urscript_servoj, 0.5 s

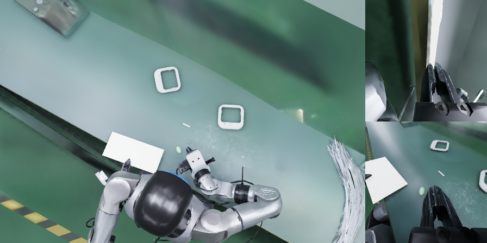R joints -68 -52 113 -43 62 -7 -47, 182 21 62, 48 70 -53, 83 -56 0, 0. L joints 69 1 2 -12 -92 12 -53, 48 187 15, 97 14 -18, 17 4 98, 1. Camera 93 -3 1277, 14 7 -99, 47 -88 0
servoj([-1.1903, -0.9035, 1.9778, -0.7483, 1.0803, -0.1169, -0.8230]) # right
rq_move(255) # right
servoj([1.2051, 0.0254, 0.0379, -0.2146, -1.5999, 0.2180, -0.9180]) # left
rq_move(253) # left

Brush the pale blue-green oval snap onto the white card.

servoj([1.2545, 0.0535, 0.0136, -0.0978, -1.5276, 0.2306, -1.1242]) # left
rq_move(255) # left
